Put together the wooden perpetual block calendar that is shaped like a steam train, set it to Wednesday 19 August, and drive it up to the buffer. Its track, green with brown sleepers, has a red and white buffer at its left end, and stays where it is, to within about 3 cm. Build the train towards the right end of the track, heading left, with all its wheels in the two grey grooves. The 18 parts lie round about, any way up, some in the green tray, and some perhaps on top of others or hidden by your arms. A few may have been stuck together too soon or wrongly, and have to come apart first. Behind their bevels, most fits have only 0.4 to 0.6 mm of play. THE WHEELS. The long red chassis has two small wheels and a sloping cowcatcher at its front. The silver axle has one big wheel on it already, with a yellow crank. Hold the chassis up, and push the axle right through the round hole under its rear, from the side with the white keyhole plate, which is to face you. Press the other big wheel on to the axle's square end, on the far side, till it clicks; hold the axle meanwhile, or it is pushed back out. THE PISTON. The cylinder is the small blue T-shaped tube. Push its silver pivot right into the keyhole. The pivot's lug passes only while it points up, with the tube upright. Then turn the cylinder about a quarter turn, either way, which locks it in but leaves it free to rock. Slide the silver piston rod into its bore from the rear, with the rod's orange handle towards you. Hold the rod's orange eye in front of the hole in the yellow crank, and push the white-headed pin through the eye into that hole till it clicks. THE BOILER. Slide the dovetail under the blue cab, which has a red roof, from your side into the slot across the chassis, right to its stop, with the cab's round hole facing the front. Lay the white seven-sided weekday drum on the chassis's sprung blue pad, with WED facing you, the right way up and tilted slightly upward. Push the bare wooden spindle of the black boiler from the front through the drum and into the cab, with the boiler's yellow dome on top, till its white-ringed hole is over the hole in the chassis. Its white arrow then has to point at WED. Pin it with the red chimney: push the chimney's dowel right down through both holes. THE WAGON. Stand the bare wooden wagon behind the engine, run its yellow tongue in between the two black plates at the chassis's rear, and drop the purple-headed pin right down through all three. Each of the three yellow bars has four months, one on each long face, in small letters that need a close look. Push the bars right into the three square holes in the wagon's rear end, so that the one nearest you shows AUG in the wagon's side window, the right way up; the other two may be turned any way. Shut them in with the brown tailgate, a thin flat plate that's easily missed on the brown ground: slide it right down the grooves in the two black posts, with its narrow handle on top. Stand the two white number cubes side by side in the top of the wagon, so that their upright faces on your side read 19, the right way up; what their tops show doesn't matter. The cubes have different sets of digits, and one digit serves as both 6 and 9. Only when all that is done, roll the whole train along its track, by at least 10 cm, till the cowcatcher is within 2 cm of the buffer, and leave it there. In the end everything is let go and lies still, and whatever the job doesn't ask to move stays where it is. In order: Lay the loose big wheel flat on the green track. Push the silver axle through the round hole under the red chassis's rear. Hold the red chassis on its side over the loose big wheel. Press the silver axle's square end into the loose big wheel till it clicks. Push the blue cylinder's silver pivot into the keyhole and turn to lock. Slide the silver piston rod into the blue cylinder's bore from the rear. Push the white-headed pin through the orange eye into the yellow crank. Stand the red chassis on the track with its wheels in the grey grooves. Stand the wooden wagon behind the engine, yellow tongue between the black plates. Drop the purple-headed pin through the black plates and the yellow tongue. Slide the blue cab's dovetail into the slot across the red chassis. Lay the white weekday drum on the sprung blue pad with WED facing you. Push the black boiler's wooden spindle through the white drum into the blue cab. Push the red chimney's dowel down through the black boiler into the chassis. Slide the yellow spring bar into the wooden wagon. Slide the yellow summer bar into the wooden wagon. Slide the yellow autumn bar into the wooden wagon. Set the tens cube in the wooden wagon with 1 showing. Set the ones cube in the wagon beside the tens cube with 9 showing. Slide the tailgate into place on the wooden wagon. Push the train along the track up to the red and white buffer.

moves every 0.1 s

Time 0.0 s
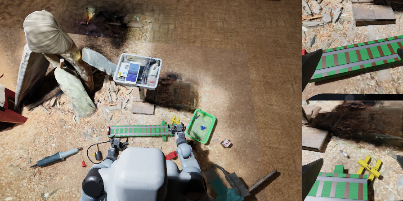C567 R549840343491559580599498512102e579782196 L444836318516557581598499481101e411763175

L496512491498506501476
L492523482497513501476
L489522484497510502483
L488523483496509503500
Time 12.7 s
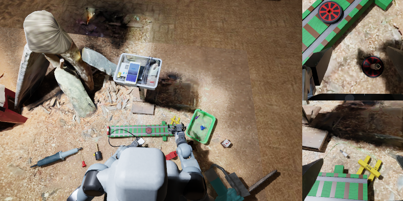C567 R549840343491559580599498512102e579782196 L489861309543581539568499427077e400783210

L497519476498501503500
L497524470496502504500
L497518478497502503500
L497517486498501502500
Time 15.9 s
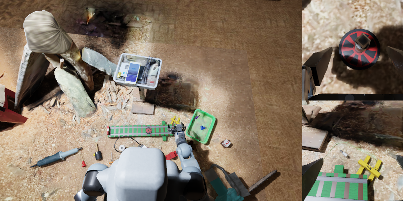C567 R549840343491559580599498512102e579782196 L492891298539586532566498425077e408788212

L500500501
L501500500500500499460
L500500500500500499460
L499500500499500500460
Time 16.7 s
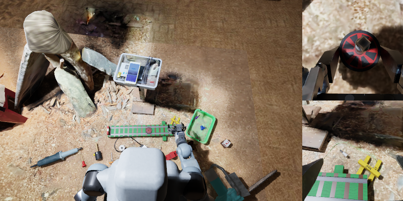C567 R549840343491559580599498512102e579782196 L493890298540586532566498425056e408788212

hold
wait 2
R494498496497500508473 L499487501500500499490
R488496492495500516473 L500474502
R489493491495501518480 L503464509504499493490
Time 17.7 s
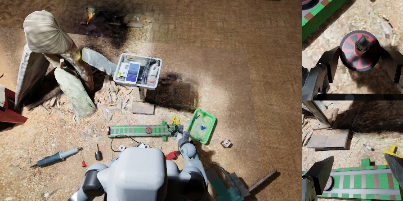C567 R541837338471560574594533510075e582780194 L494873303554575538566491425056e401783208

R494497494496500511500 L501475512505499490490
R494496494497500512500e517491501 L501475511505499490490
R491496492495500515500e523489502 L504469511505499487490
R494500492496500510500 L500475511504499490490
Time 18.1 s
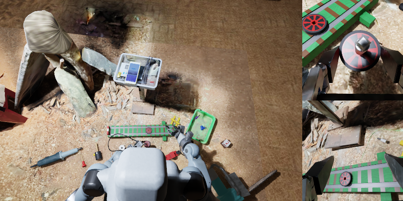C567 R537835335459557571586551508075e586778195 L495862307565562544565485425056e398780206

R492499492496500510500 L501475511505499490490
R490497491495501514500e516491502 L504468512506499487490
R494498494496501511500e523488505 L501476510504499490490
R494501492496499510500 L501476511504499490490
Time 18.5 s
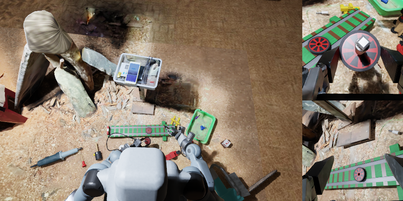C567 R534833333452554569577564504075e591775195 L496852311572550548563480425056e396779205

R488499490495499514500 L503469512506499487490
R493500493496500511500e516491504 L500477510505499490490
R494499494496501511500e520489507 L500478510504499490490
R490498490495500514500 L502471512505499487490
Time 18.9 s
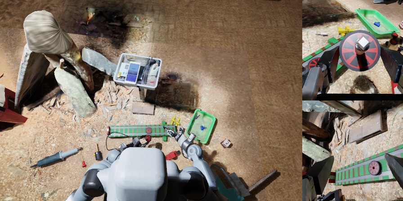C567 R529832330441546566561579500075e596772197 L497839315580532552560474424056e397779205

R491499492496500511500 L502476511504498490490
R492500492496500511500e513493506 L502476512504498490490
R489497492495500515500e517491509 L503468513506499487490
R492501492496499511500 L501476512505499490490
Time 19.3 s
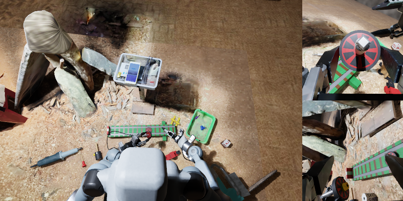C567 R525830327433538564546589495075e600770198 L498829319582515555556469423056e399780205

R491500493496500511500 L501476513505499490490
R489497492495500514500e509496507 L503469514506499487490
R491498493496500512500e513494510 L502475512505499490490
R491500492495499512500 L500491506502499496490
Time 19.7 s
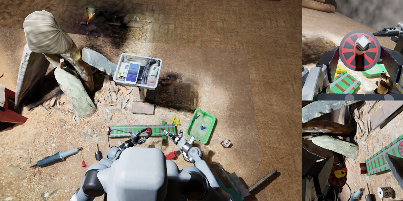C567 R521828324427528562529595490075e603769201 L498820323583500556553466422055e401783207

R487497490494500516500 L500498502
R486496490494500518500e504501508 L500499502
R486497489494500519500e507500512 L500499502
R487499489494500518500 L500499502
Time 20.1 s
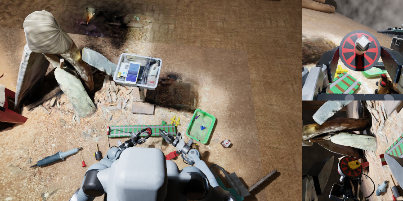C567 R516826321421512561502599483075e603770203 L498820323583500556553466422055e402783207

R485499488493500518500 L500498501
R486497490494500517500e502504511 L500498501
R489497492495500515500e507501516
R491500492496499511500
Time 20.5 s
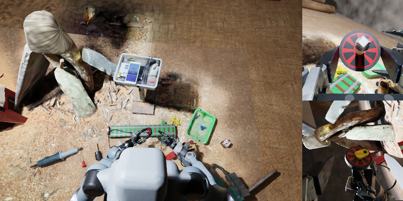C567 R511824317420498560480595476075e603772207 L498820323583500556553466422055e402783207

R494501495497499506500
R495500497498500505500e508498513
R495498497498500507500e510498517
R493500494497499507500
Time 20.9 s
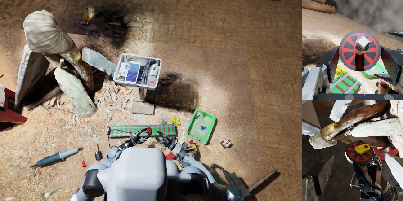C567 R509823316421492561471592473075e605772211 L498819323583500556553466422055e402783207

R493500494497500507500
R494499496498500508500e502502512
R496500497499500505500e505500512
R498502498
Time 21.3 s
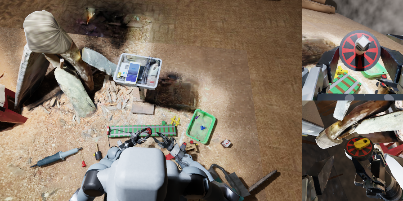C567 R507822314422487561463588471075e605773214 L498819323583499556553466422055e402783207

hold
hold
hold
R492500505
R485499510
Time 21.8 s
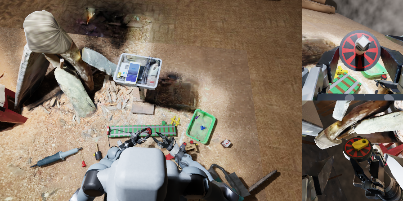C567 R505823315422488561464588471075e605773214 L498819323583499556553466422055e402783207

R483497511499499501500e499506515
R486497509e503503517
R488498507
R490498505
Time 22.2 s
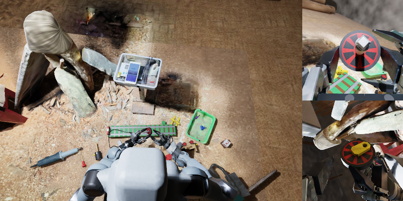C567 R501822319421488560463588470075e605775219 L498819323583499556553466422055e402783207

R492498505
R493499504e503500512
R494499505e505499514
R493499504
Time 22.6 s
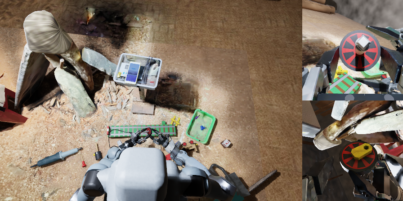C567 R498821321421488560463588470075e605776222 L498819323583499556553466422055e402783207

R495499504
R497500502
hold
R499500500500500500460e502499504
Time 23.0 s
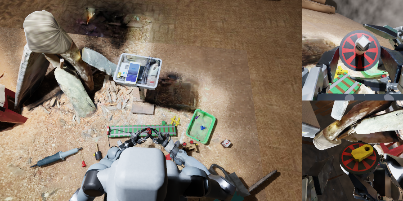C567 R497821322421488560463588470070e605776223 L498819323583499556553466422055e402783207

R499500500500500500460e502499504
R500500500500500499460
R500501500500500499460
R500501500500500500460
